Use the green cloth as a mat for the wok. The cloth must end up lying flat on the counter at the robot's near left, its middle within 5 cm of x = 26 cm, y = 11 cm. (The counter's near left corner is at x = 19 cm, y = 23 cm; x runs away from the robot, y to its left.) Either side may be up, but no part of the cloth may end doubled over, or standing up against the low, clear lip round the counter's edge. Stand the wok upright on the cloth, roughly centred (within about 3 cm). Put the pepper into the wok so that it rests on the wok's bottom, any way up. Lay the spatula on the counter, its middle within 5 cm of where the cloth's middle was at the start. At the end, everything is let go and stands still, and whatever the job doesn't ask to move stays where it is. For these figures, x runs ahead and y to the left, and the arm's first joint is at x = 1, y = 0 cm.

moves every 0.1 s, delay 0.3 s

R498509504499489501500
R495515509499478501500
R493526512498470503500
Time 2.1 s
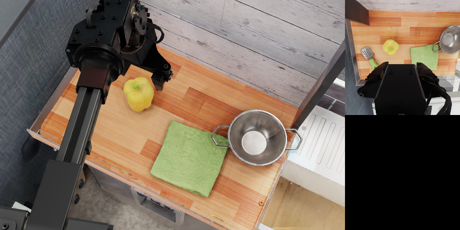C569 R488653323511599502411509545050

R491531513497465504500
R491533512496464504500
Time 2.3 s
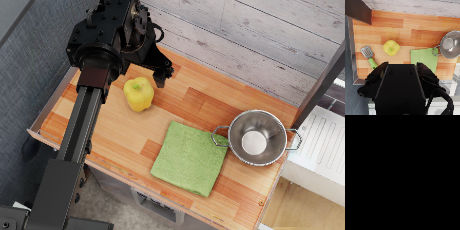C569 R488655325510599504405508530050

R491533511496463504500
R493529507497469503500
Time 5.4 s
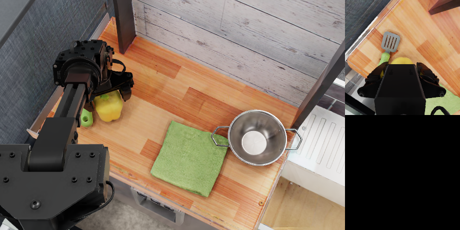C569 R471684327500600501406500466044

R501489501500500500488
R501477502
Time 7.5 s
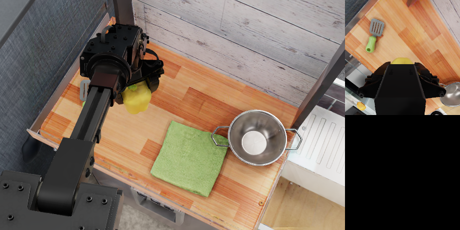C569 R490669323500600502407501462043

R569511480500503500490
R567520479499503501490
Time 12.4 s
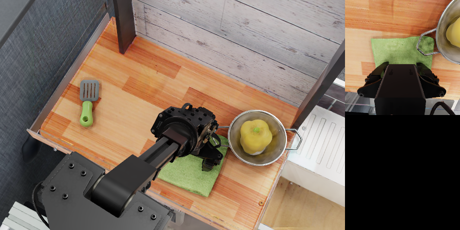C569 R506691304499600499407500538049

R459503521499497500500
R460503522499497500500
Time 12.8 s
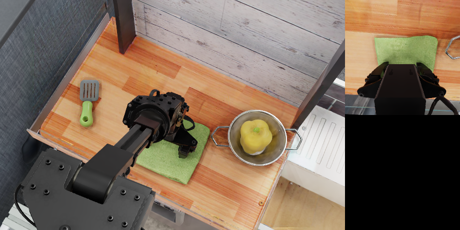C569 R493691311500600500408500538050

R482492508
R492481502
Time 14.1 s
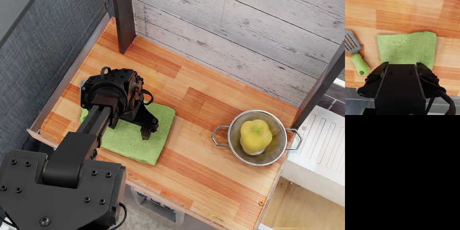C569 R481688316499600496406501534050

hold
R510497496502507501500
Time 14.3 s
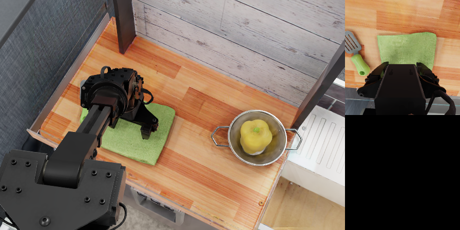C569 R481688316499600497406501534050

R519494490504514502500
R536489483509525504469
R551486475511534506469
R560484471512539506480
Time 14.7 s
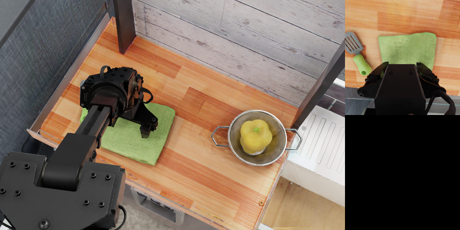C569 R482686316498600499408498539050

R562484470513540506500
R562486469512540506500
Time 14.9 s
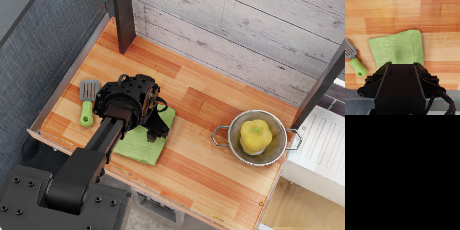C569 R491683312494600507420490559023

R564487469512540505500
R562493472512538505500
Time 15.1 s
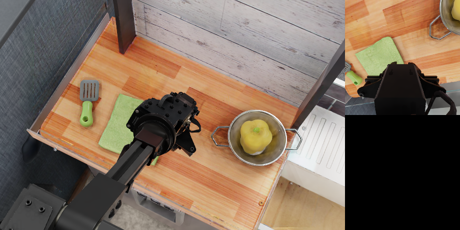C569 R502680307492598518439481577019

R561498474511537505500
R545508485508528504500
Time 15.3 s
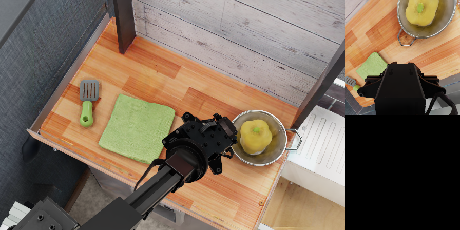C569 R513678301493596528463472588019

R528518494506520503500
R512514498503510502500
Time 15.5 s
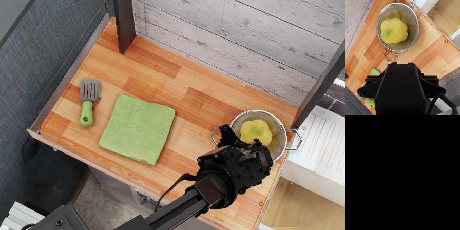C569 R525676298498593537487463592019

R505507497500503501500
R504502497
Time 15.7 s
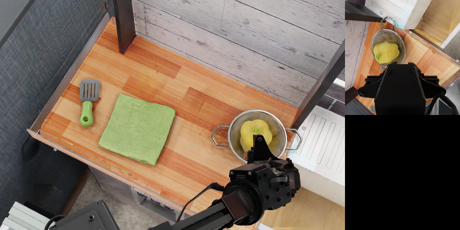C569 R531679297501591542502458591019

R503502498
R503502497
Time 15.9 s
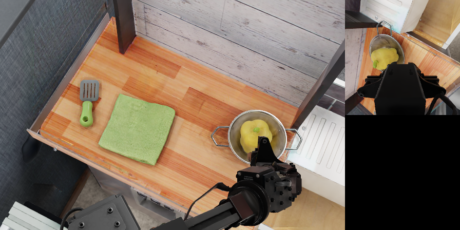C569 R531680297501591542504458591019

R502502497
R502501498
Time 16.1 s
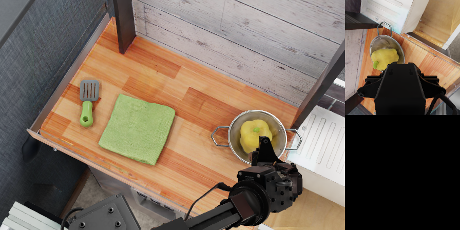C569 R531680297501591542504458591019

R502501499
hold
hold
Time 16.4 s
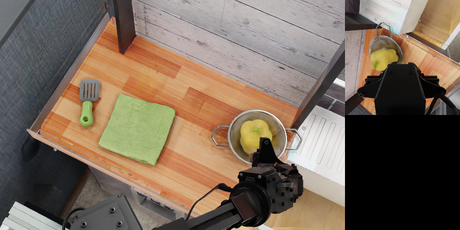C569 R532680297501591542505458591019

hold
hold
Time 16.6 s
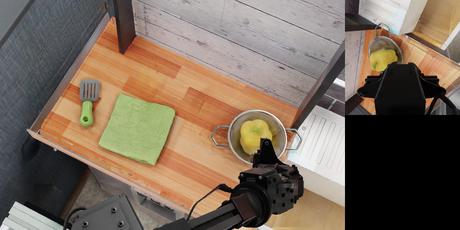C569 R532680297501591542505458591019

R498506501
R497511503
R497516506
R499516510
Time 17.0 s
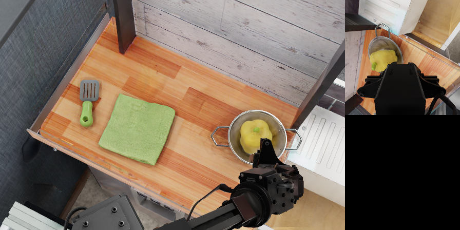C569 R532681297503591542504458591019

R498514509
R497512507
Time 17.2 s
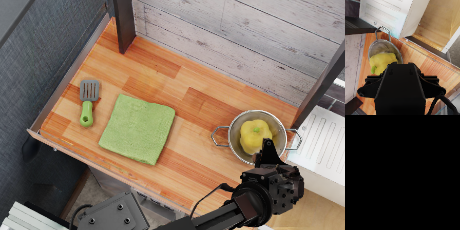C569 R533683297504590542505457590019

R497507506500499500481
R496504503500499500481
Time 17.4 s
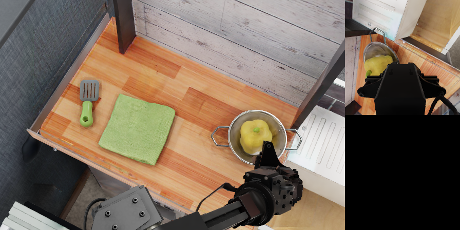C569 R534686297504591542507458590019

R497501502500499500492
R496501502499499501494
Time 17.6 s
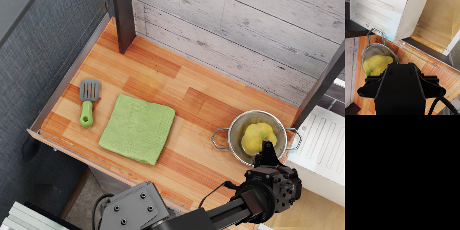C569 R534688298504591542507458590008

R497492502500499501494
R496483502500499501494
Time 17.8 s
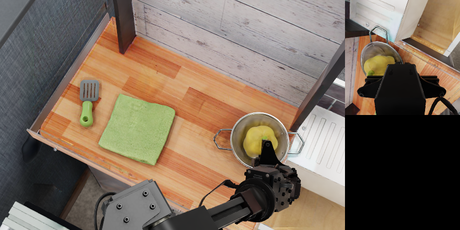C569 R534688298504591542506458590006

R497479501
R498476502
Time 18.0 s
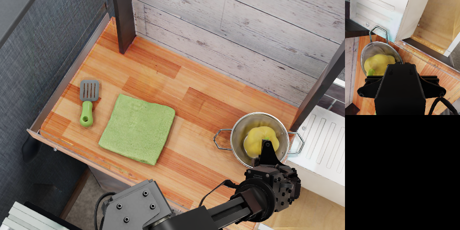C569 R534688298504591542508458590006

R499484502
R499493502
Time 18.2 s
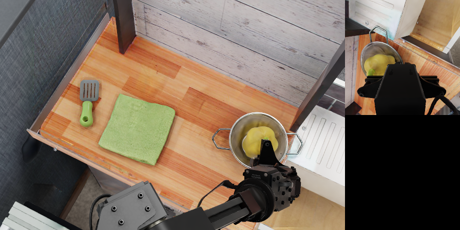C569 R533685298503591541508459591006

R499497502
R499498501
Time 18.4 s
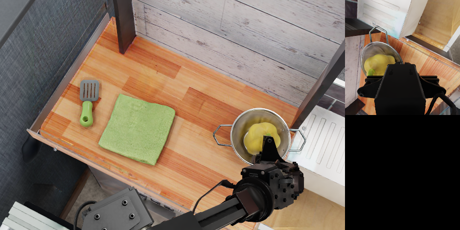C569 R533681298504591542508458590006

R498498502
R498498501
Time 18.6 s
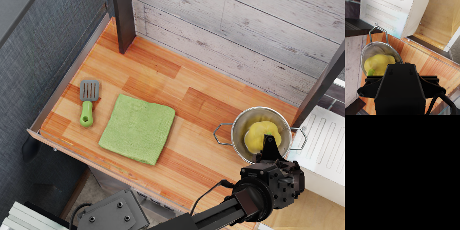C569 R533681298504591542508458590006

R499498502
R500498501
hold
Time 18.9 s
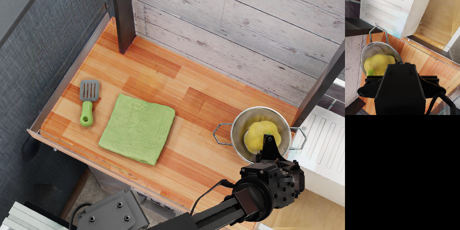C569 R533681298503591542507458591006

hold
hold
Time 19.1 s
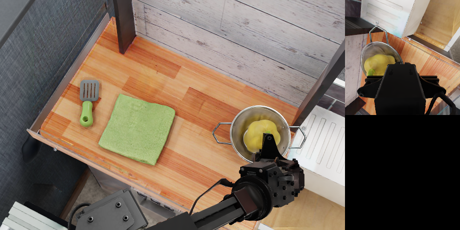C569 R533681299503591542507458591006

hold
R487500503500494500494
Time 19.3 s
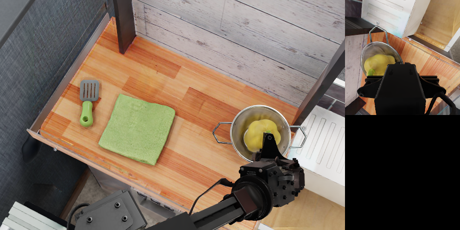C569 R533680299503591542507458591006

R474501506500487500494
R453501512500477500494
R437502515500470501494
R429502518500467502494
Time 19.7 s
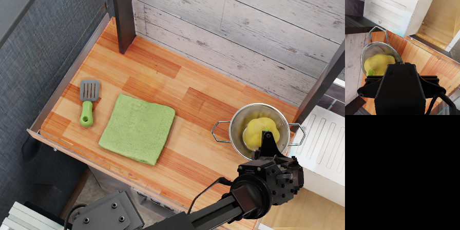C569 R530680300502591542498458591006

R428504518500466501494
R439509513501470501494
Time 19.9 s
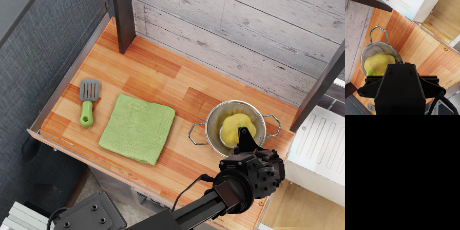C569 R518680303493591540479459589006

R447514509500473501495
R471518502499485502495
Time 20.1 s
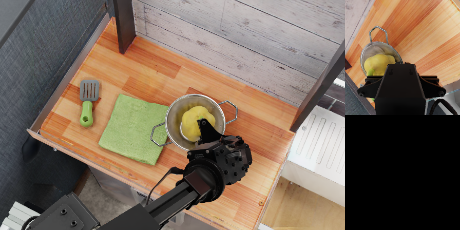C569 R505681306484591537459459582006

R488519499499493502495
R499512497499500501514
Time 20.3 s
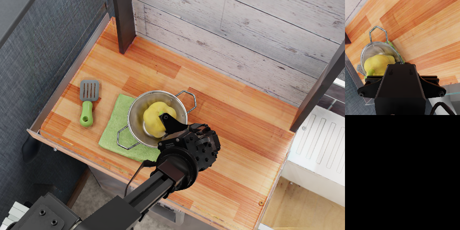C569 R494682308476591534444458571006

R501503498499502501512
R501500498500502501509
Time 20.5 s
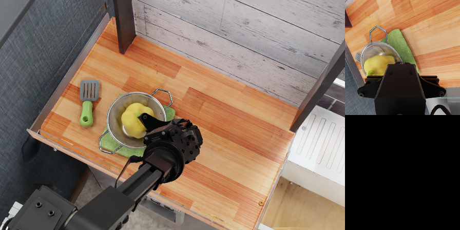C569 R491685309473591532438458567006

R501501498
R500502498
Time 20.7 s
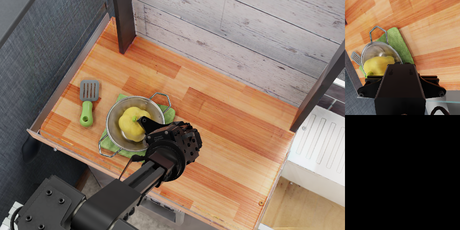C569 R490686309473591531438458567016

R500502498
R500501498
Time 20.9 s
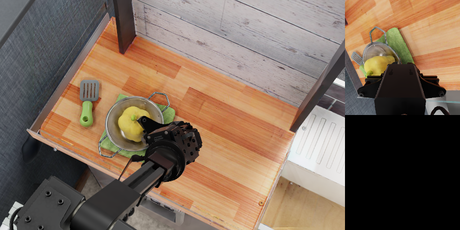C569 R490686309473591532438458567016

R500502498
hold
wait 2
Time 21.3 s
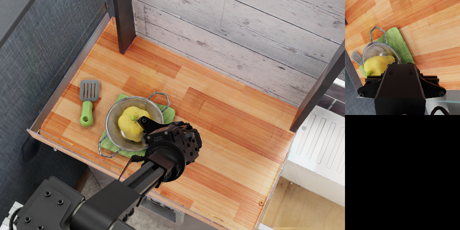C569 R490686309473591532439458567016

hold
hold
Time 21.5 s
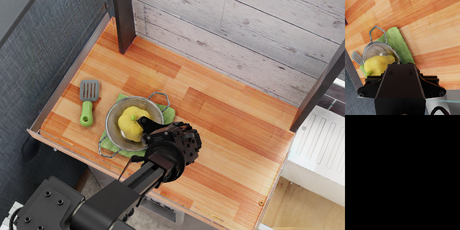C569 R490686308472591532439458567016

hold
R505489498
R510479496
R505462496496491493500
R497451497493481487500
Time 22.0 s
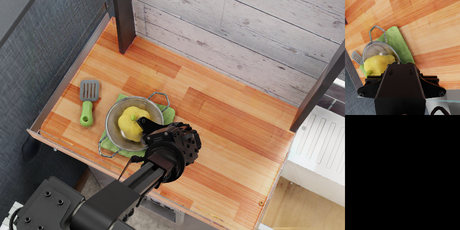C569 R490686308472591532440458568016

R474458515494474482519
R451474530493472481519
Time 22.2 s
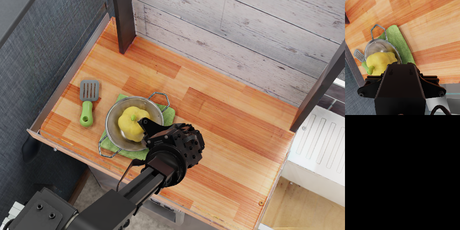C569 R492680305472592527437462568016

R437490536491469482511
R435500537489468483500
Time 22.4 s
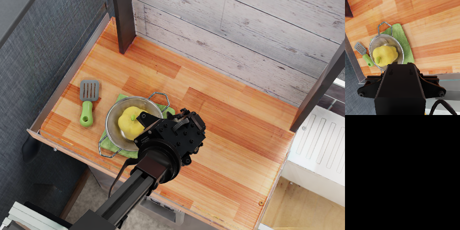C569 R490670307481596520425472560024

R443520532489469483500
R453536529490471483500
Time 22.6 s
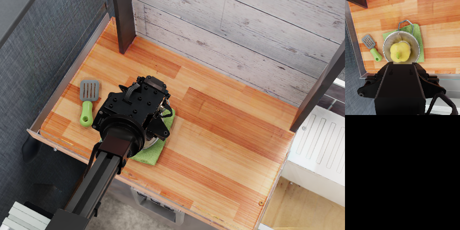C569 R479667314490599512412485545035

R473539515491479486500
R488534506493485490500
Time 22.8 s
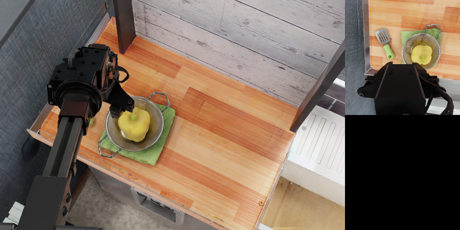C569 R467670321499600503403499526035

R498518501496492494500
R499504503500497498500
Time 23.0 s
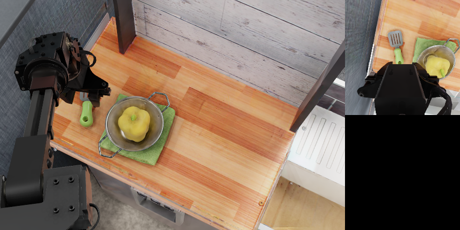C569 R461679324509600496401509509035

R499500502
R499499503
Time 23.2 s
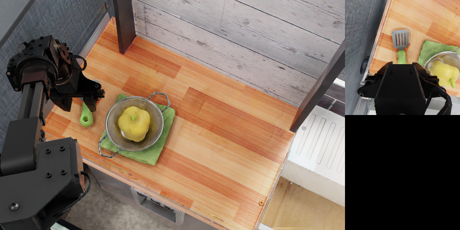C569 R461683324513599493401513505035

R499499502
R499499502
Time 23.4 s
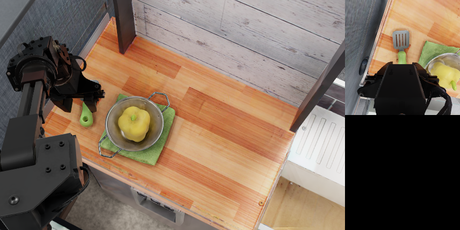C569 R461683324513599493401513505035

R499499502
hold
